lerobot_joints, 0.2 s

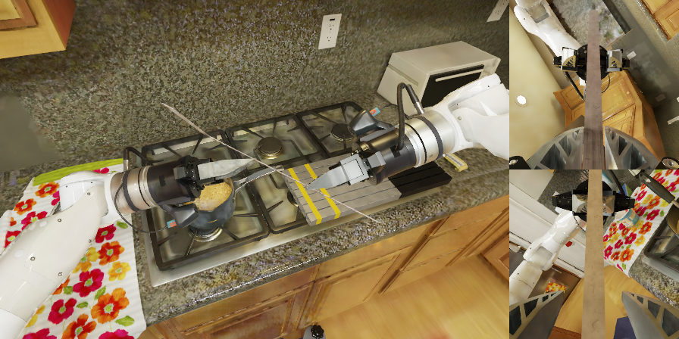R joints 89 -37 -98 -103 123 41 70, 353 -144 323, 10 94 -33, 56 -33 -76, 46. L joints 8 -47 -5 -75 64 -45 67, 428 -57 338, -24 -95 22, 54 -32 -78, 16. Camera 95 56 684, 65 -24 -72, -35 -94 0
{"right_j1.pos": 88.8, "right_j2.pos": -36.9, "right_j3.pos": -98.0, "right_j4.pos": -102.6, "right_j5.pos": 122.5, "right_j6.pos": 41.1, "right_j7.pos": 69.6, "right_grip.pos": 53, "left_j1.pos": 8.4, "left_j2.pos": -47.1, "left_j3.pos": -5.0, "left_j4.pos": -74.5, "left_j5.pos": 64.3, "left_j6.pos": -44.6, "left_j7.pos": 66.6, "left_grip.pos": 19}

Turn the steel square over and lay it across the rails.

{"right_j1.pos": 88.7, "right_j2.pos": -37.0, "right_j3.pos": -98.0, "right_j4.pos": -102.5, "right_j5.pos": 122.6, "right_j6.pos": 41.1, "right_j7.pos": 69.6, "right_grip.pos": 52, "left_j1.pos": 8.2, "left_j2.pos": -47.1, "left_j3.pos": -4.8, "left_j4.pos": -74.5, "left_j5.pos": 64.1, "left_j6.pos": -44.5, "left_j7.pos": 66.7, "left_grip.pos": 0}
